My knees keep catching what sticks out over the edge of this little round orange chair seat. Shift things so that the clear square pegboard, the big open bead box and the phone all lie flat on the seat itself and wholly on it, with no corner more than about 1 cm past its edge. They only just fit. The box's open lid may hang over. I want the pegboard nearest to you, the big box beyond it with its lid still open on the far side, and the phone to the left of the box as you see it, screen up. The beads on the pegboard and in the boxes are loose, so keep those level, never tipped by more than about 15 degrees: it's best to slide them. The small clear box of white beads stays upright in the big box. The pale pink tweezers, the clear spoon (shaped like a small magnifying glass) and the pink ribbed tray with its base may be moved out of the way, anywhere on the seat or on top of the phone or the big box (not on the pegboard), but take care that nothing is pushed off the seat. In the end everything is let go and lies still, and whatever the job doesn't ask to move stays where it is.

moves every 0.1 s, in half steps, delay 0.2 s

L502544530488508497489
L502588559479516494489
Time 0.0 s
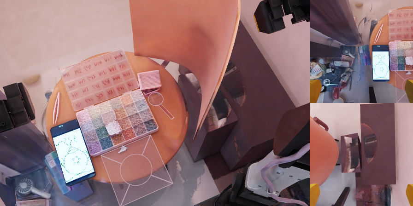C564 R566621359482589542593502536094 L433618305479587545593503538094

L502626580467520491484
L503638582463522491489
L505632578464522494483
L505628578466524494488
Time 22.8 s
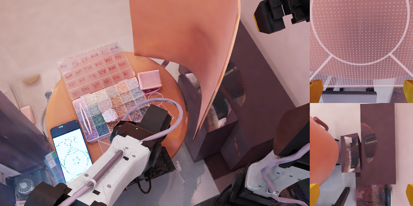C564 R566621359482589542593502536094 L495693296499600502592500539090

hold
L504496485
L508494471498498499500
L510494459
L511498447494496498500
L504508443491494502500
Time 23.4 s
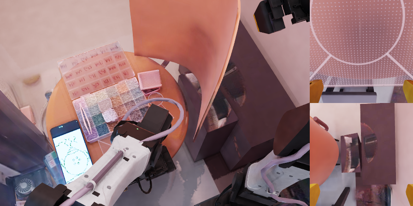C564 R566621359482589542593502536094 L496692296500600505592499538090

L500516448489494501500
L497522460491494502500
L495524467492494500500
L496520472492496500500
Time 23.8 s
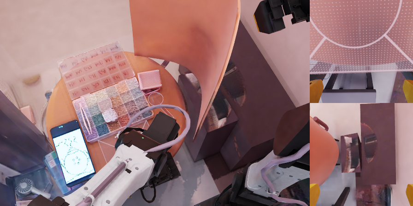C564 R566621359482589542593502536094 L497693291499600503592500539090

L495516474492496500500
L496514472492496500500
L496514472492496500500
L495512474492496500500
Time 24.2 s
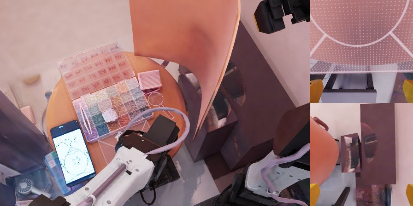C564 R566621359482589542593502536094 L497693291499600503592500539090

L497512474492496500500
L497512474492496500500
L497512474492496500500
L497512474492496500500
L497512474492498500500
L498508479494498500500
L500504485
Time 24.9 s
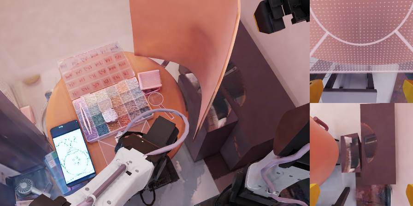C564 R566621359482589542593502536094 L496694290498600502592501540090

L501504488
L501504488
L499504489
L499504489
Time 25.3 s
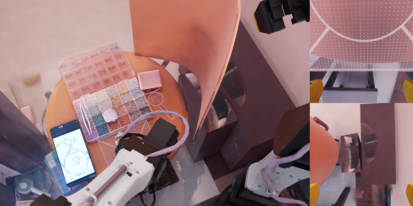C564 R566621359482589542593502536094 L497695289498600501592501540090

L499504489
L499504489
L499504489
L499504489
L500502492
L502500494
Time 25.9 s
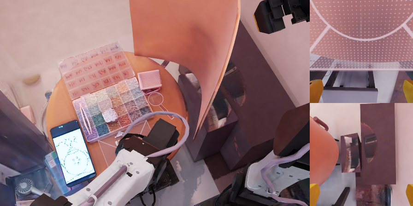C564 R566621359482589542593502536094 L496695289498600501591501540090

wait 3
L498496501
L496494507
L497492512
L498492516
L497492524
L497492526
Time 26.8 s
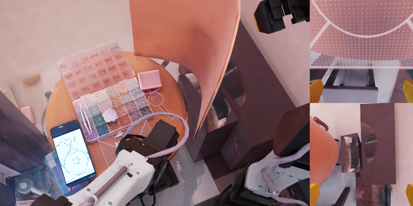C564 R566621359482589542593502536094 L496695288498600500591502541090

L500492529
L499490533503504497500
L501490532503504497500
L501490534503506497500
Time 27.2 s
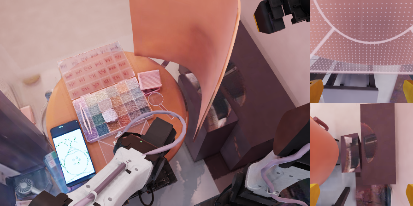C564 R566621359482589542593502536094 L495695290498600499591502541090

L500490535502506499500
L501492534504506499500
L501492534504504499500
L498492535
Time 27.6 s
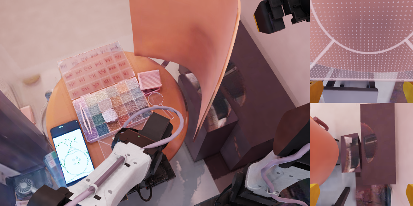C564 R566621359482589542593502536094 L495695292499600499592502540090

L498490537
L495490538504504499500
L494490542506504500500
L495492540506506502500
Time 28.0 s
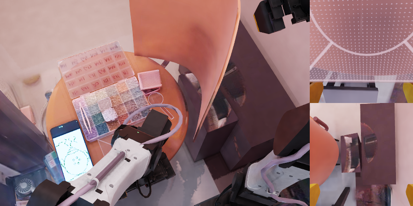C564 R566621359482589542593502536094 L495695293499600497592502540090

L495492540506506502500
L493490546508504502500
L491490545510502503500
L490490551512502503500
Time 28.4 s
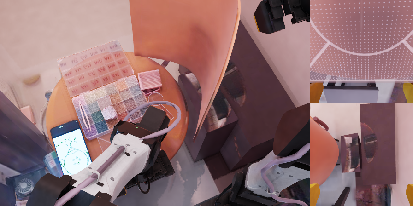C564 R566621359482589542593502536094 L495695293500600495592502538090

L488490557512502503500
L488490557513502506500
L486490556515500506500
L484488556517500507500
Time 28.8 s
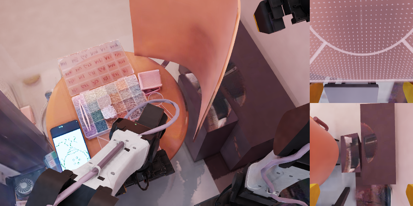C564 R566621359482589542593502536094 L495696294502600492593501537090

L485488554517498507500
L485488554516498509500
L485488554516498509500
L484488556518498509500
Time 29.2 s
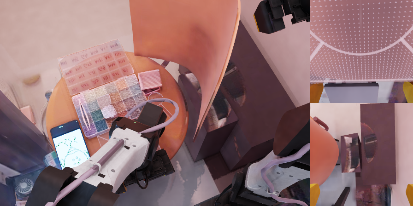C564 R566621359482589542593502536094 L495696294503600492593500536090

L485488554518498509500
L485488554518498509500
L485488554516498509500
L488486542516496509500
L492484529518494509500
L495482517518494509500
L496480505516492509500
L493486504512492508500
L491494504507496506500
L488498511505498505500
L488496519
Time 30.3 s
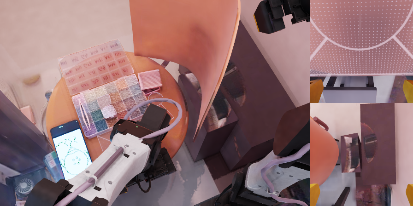C564 R566621359482589542593502536094 L495693295500600498592500539090

L488496528
L489496532
L488496540
L491492547506504502500
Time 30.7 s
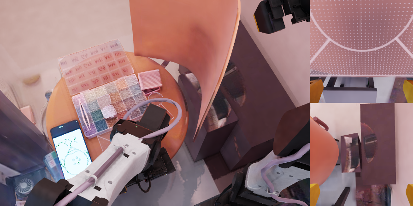C564 R566621359482589542593502536094 L494694295500600497592501540090

L489490553506504502500
L489490553508506502500
L489490545508506502500
L492492535508504502500
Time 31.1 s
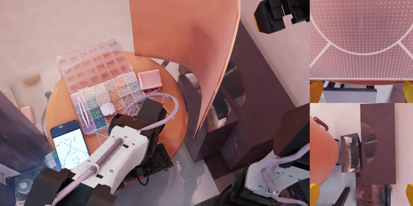C564 R566621359482589542593502536094 L493694299500600497592501539090

L493492531508504502500
L495492532508504502500
L495492532508504502500
L495492532508504502500
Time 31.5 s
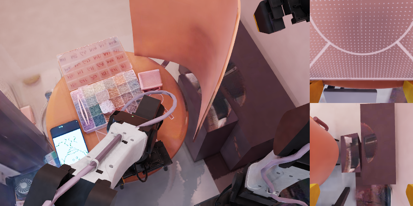C564 R566621359482589542593502536094 L493694299500600497592501539090

L495492532508504502500
L495492532508502502500
L495492532508502502500
L495492532508502502500
L495490532508502502500
L495490532508502502500
L495492526508504502500
L494494521505504504500
L494494519505502504500
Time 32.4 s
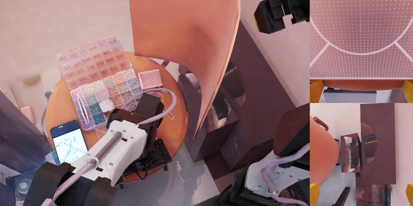C564 R566621359482589542593502536094 L493694300500600497592501539090

L494494519505502504500
L494494519505502504500
L494494519505502504500
L494494519506502502500
L494494519506502502500
L496496515
L498496514
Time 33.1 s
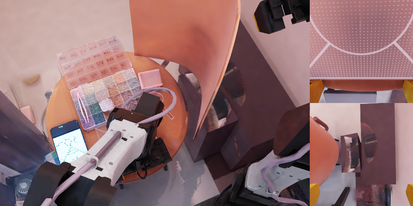C564 R566621359482589542593502536094 L493693301500600498592501538090

L496496513
L498496514
L498496514
L497478497
L498460479
L468454460506500502482
L438458447506498500481
L407482432502500501468
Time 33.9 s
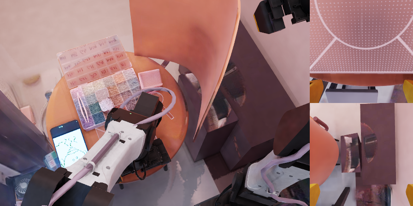C564 R566621359482589542593502536094 L492689299500600500592500538081

L388498426498502501477
L387508428498506501470
L393514430498512501480
L418528445498516501490
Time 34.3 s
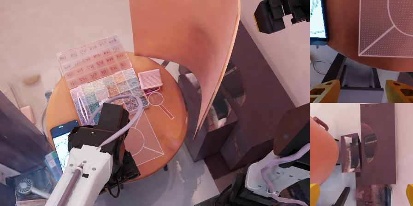C564 R566621359482589542593502536094 L472686289500600502589499546036

L441540458496518501500
L466538480496518501500
L480528496496514499500
L488522507494512498500
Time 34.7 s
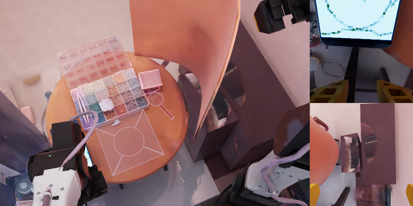C564 R566621359482589542593502536094 L462690284499600502590500544031

L490516512494508498500
L493508510
L494498513
L495496511
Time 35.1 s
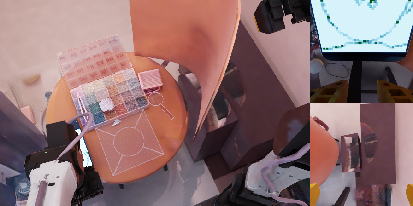C564 R566621359482589542593502536094 L460693285500600498592501539031

L497496510
L498496508
L498496508
L498496508
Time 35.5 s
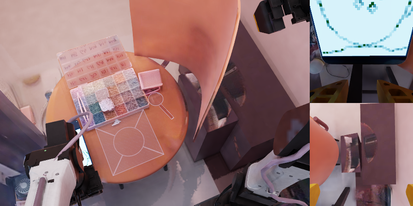C564 R566621359482589542593502536094 L460693286500600499592501539031

L498496508
L498496508
L498496508
L498496508
L498498506
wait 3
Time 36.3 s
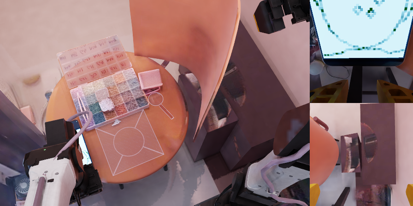C564 R566621359482589542593502536094 L460693286499600500592501539031

L495500509
L494500515
L492498521
L492498521
L490500526
L490500528
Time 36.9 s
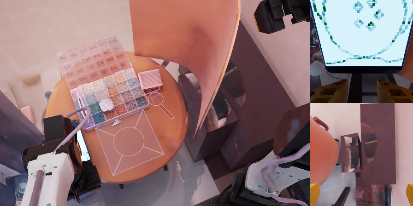C564 R566621359482589542593502536094 L458693290499600500592501539031

L490500535
L488498540
L487498544
L487500544
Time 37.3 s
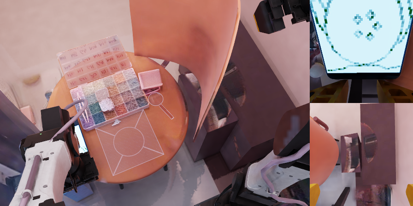C564 R566621359482589542593502536094 L457693295500600499592501539031

L487500544
L487502544
L489504538
L491504531
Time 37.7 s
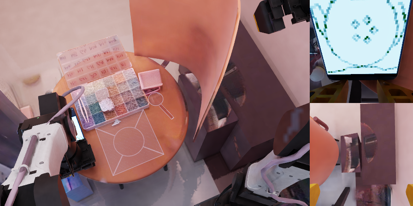C564 R566621359482589542593502536094 L454692303499600500592501539031

L493504525
L492504521
L497504512
L499504504
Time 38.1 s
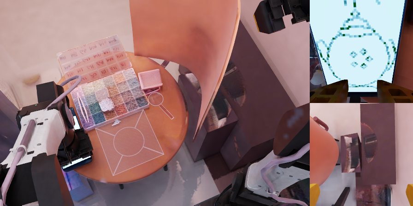C564 R566621359482589542593502536094 L453692309499600500592501539031

L501504498
L501504498
L501504496
L501504496
L501504496
L501504496
L501504496
L501504496
L501504496
L501504496
L501504496
L501504496
L501498496
L501492496
L501488496
L499482498500498500521
L498478499502498501521
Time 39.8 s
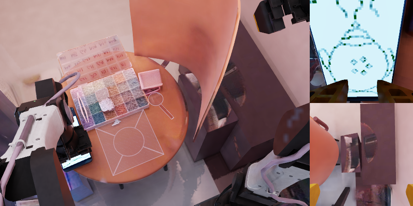C564 R566621359482589542593502536094 L452692309500600500592500539031

L499480504504498501511
L497480503505498504540
L497480503505498504540
L496482501505498504522
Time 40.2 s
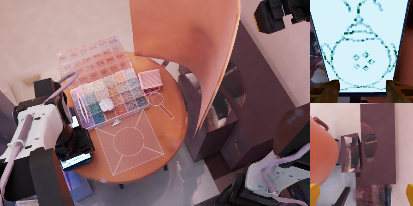C564 R566621359482589542593502536094 L452691308500600498592501539072

L494482500505498504505
L494486500505498505500
L494490500505498505500
L496496499505498505500
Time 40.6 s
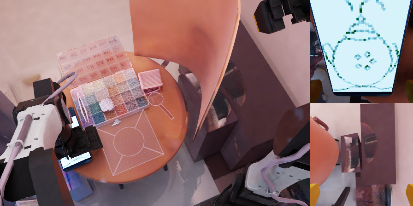C564 R566621359482589542593502536094 L452691308500600498592501540093

L499502496
L499504496
L503510490
L504516487
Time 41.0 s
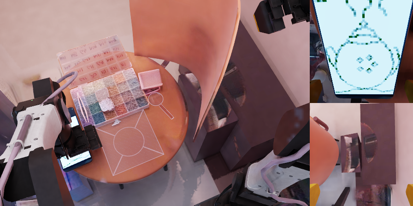C564 R566621359482589542593502536094 L451691309498600500592502540093

L504516485
L505518483
L505520483
L506524481
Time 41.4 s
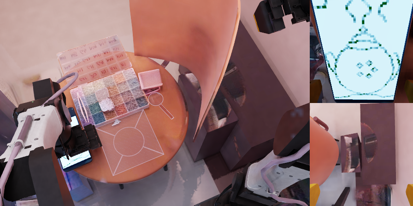C564 R566621359482589542593502536094 L451693310498600501592502540093

L506524481
L506524481
L506526481
L500500500500500500500
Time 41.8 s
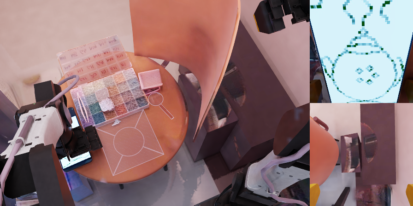C564 R566621359482589542593502536094 L451694310498600502592501540093

L500500500
L500498500
L500496500
hold
L500496500500500500465
L500496500502500501465
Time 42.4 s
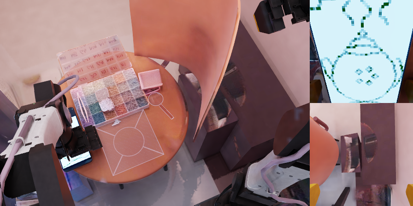C564 R566621359482589542593502536094 L451694310498600502592501539093

L500496500502500501483
L499496498500500500484
L501496498500500500484
L501496498499500502484
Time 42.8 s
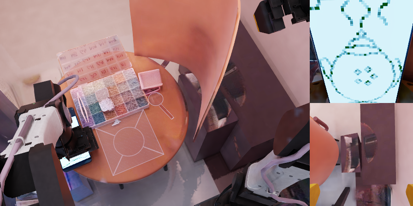C564 R566621359482589542593502536094 L451694310498600502592501539075

L498488506
L496480513
L494480527
L491482537506500502490
L494484544506500502490
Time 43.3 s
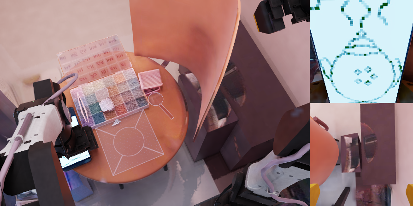C564 R566621359482589542593502536094 L450694311499600500592501539075

L499486541
L505488535
L512488524506500500490
L515488519
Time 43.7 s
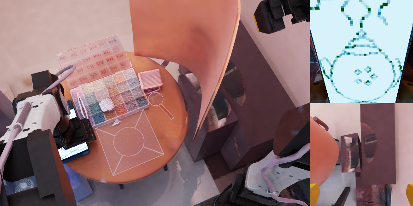C564 R566621359482589542593502536094 L449694316499600501592501539075

L520488518
L520490516
L520494516
L518498516
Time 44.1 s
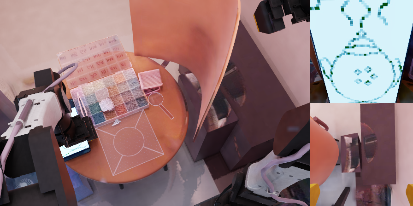C564 R566621359482589542593502536094 L450694317499600500592501539075

L516502515
L515502513
L516500509
L516498509
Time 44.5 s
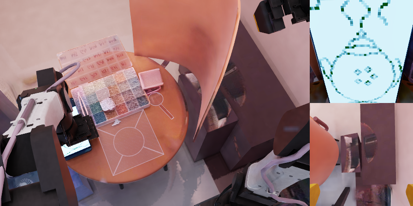C564 R566621359482589542593502536094 L450694317498600501592502540075

L516498509
L516498509
L516498509
L516498509
L514498508
L513498506
L511500505
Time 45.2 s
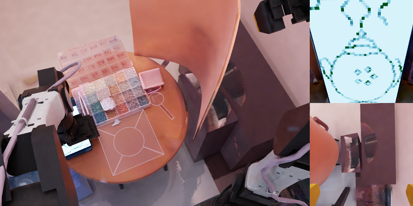C564 R566621359482589542593502536094 L451694318497600501592502540075

L509500505
L510500503
L509498505
L509500505
L509500505
L510500503
L509498505
L509500505
L509498505
L509498505
L510500503
L509498505
L509500505
L509500505
L509498505
L508498502501502498514
L504496501501502498510
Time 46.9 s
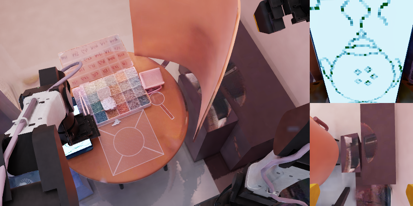C564 R566621359482589542593502536094 L451694318497600501592502540076

L504494499501502498509
L501492498
L499466498
L499438496
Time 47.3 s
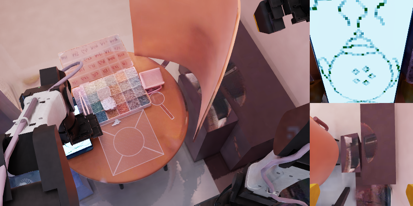C564 R566621359482589542593502536094 L451694318498600501592502539085

L494406498506500500500
L489382501514500502500
L477362491529502508500
L465356477536502512500
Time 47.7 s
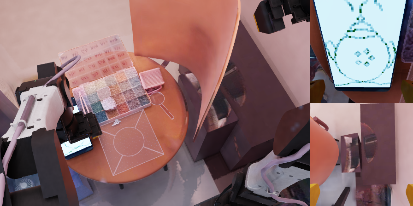C564 R566621359482589542593502536094 L452685316499600498592502539085

L453352460539502515500
L451356455539502517500
L452358451539504517500
L452360449537506517500
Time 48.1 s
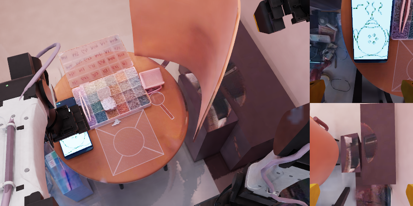C564 R566621359482589542593502536094 L445660310491598518591500541085

L470402466525508513500
L488448484514508508500
L502484492504508501500
L501494490
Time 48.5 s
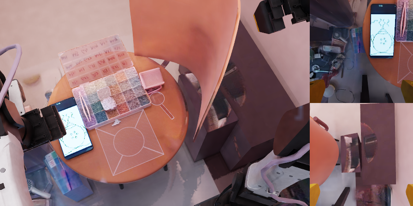C564 R566621359482589542593502536094 L440646306485594531592501540085

L500492492
L500492492
L500492492
L500492492
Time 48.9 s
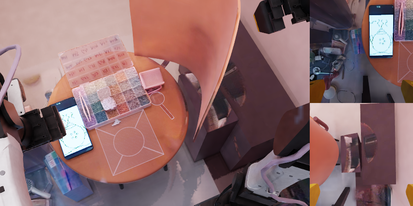C564 R566621359482589542593502536094 L440646306486594531592501539085

L500492492
L500492492
L497492495
L499492496
L501492498
